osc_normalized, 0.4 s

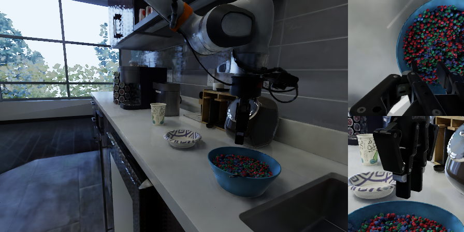R 498 -378 110, -1 2 -100, -99 -15 1, 32. Camera -10 -441 275, 86 45 -22, 47 -88 3

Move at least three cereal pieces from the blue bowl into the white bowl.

[0.005, 0.003, -0.101, 0.000, 0.000, 0.000, 0.26]
